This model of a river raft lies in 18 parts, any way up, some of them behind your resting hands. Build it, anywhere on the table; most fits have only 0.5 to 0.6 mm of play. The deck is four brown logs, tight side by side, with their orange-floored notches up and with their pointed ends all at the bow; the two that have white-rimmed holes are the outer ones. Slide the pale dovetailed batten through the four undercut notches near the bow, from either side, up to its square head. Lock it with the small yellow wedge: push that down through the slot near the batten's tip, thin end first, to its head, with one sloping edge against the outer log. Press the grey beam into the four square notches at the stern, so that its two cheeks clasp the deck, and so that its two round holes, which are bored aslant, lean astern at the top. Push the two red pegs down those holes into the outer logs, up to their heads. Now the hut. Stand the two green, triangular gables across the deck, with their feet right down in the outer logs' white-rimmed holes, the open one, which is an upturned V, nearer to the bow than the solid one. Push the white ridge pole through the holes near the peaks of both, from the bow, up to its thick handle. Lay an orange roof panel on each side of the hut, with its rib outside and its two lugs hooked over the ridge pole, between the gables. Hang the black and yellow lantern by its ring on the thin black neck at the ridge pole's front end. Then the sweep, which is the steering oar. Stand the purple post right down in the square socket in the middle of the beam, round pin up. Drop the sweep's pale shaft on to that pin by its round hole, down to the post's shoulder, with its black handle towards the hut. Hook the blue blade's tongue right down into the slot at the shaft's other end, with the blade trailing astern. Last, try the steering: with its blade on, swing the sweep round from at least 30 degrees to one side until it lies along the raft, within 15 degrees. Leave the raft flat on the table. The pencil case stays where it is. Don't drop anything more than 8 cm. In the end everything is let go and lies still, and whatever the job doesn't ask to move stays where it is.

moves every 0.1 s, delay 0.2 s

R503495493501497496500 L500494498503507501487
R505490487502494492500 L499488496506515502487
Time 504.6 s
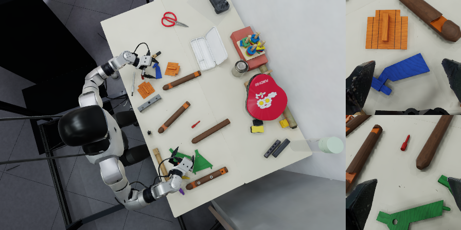C579 R515741250534549580586517453083e454719196 L475750358581557485478505403083e401719335

R510483476502491487500 L498484494508520502481
R513477470502490486500 L498484493508521502487
R511483477501494490500 L498491495505513502493
R510484480502494489500 L498491495506513502488
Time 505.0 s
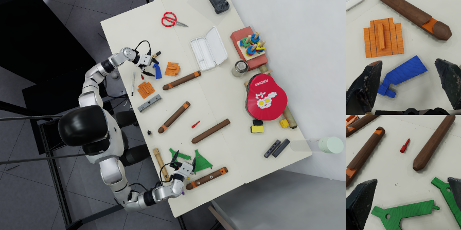C579 R517737244531543585592509461083e455717194 L475744356576560473459512410059e403716337

R509483481503491487500 L497490493507516502489
R508486484501493490500 L498486492509520502493
R504493491500497494500 L497487491508521503500
R501497497 L496489490508521503500
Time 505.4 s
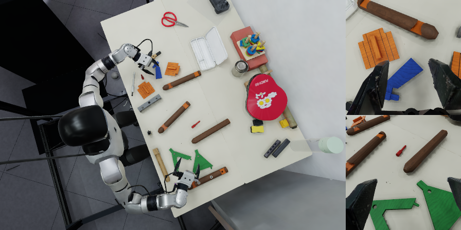C579 R520732238529537588595499469083e456715194 L475740353569563464442518421048e405712339

R501497499 L495489490509521503500
R501498499 L495491489509521503500
R501498499 L496490490509520503500e509482507
L496492489508520503500e509481507
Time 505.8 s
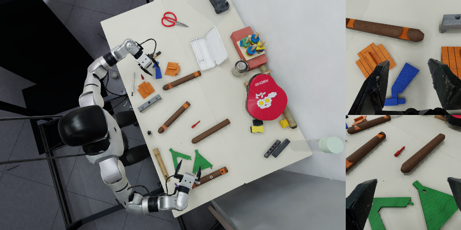C579 R520731237529537588595498470083e457715194 L474736349557569455423524441048e409708341

L495492487507521503500
L496493484506521503500
L496493487507520503500
L496494488508520503500
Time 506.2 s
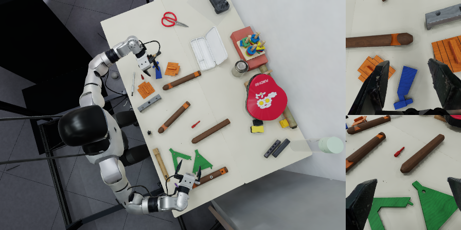C579 R520731237529537588595498470083e457715194 L473732345542576450410527465048e412703343

L495495488508520503500
L494496486507521503500
L495497484506521503500
L495499485506520504500
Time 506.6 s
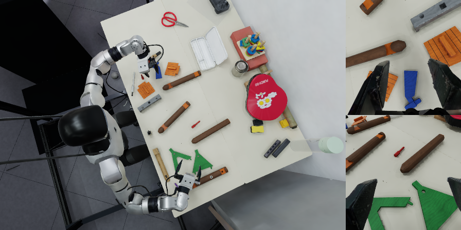C579 R520731237529537588595498470083e457715194 L471730341528582451404527492048e416698344

L494500485506520504500
L494501485506520504500
L494502485506520504500
L494503486507520504500
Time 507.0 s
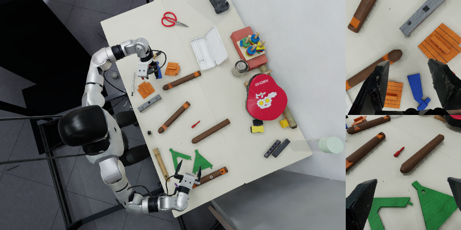C579 R520731237529537588595497470083e457715194 L470728336513588454405524519048e420692345

L494503486507520504500
L495503485507520504500
L496503485507520504500
L496505486507520503500
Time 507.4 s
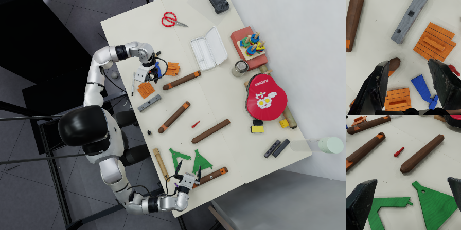C579 R520731237529537588595497470083e457715194 L469728332499592462412517545048e424687344

L497506487507520503500
L497506488508520503500
L498505488508520502500
L498506489508520502500
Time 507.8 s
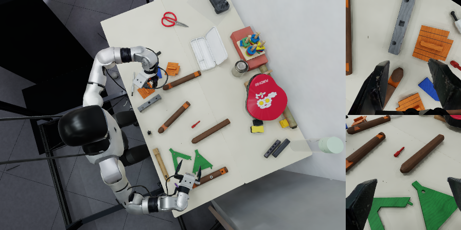C579 R520731237529537588595497470083e457715194 L467730327487595472426510566048e429685343

L498507489508521502500
L498515484506514501500
L498522481504506501500
L499523481e506496497
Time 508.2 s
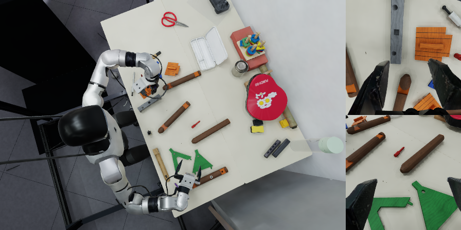C579 R520731237529537588595497470083e457715194 L466733322479596484444502583048e433683341

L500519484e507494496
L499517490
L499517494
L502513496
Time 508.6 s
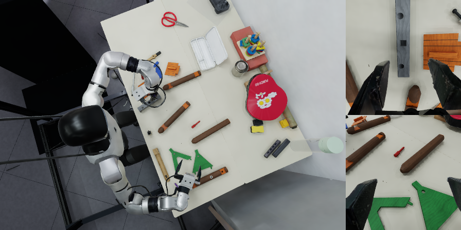C579 R520731237529537588595497470083e457715194 L465740317479597486445500583048e434683341

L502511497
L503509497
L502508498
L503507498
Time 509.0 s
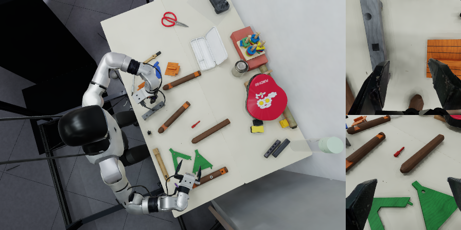C579 R520731237529537588595497470083e457715194 L464745315478597486445500583048e435685340

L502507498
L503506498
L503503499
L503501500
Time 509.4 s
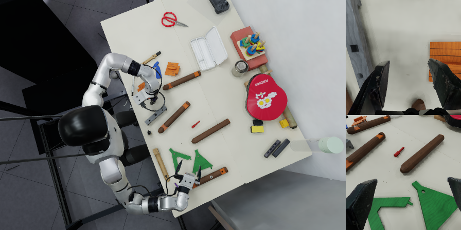C579 R520731237529537588595497470083e457715194 L464747314478597486444500583048e436686340

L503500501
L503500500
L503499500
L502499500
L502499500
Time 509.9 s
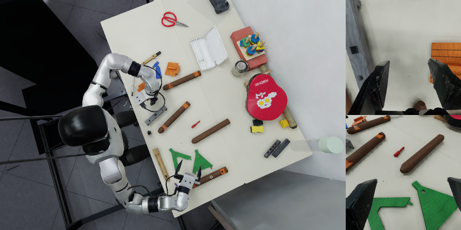C579 R520731237529537588595497470083e457715194 L464748314478597486445500583048e436686340

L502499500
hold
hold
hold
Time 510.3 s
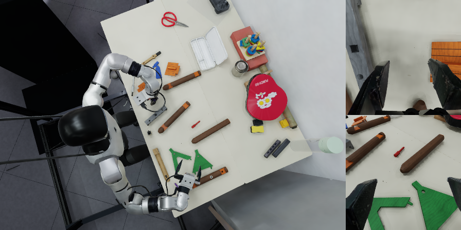C579 R520731237529537588595497470083e457715194 L464748314479597486444500583048e436686340

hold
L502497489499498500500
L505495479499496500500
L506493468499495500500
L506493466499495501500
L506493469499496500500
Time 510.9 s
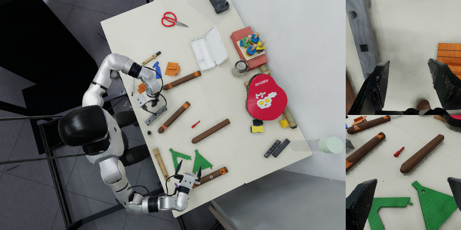C579 R520731237529537588595497470083e457715194 L466746309480597485441500581048e438685339

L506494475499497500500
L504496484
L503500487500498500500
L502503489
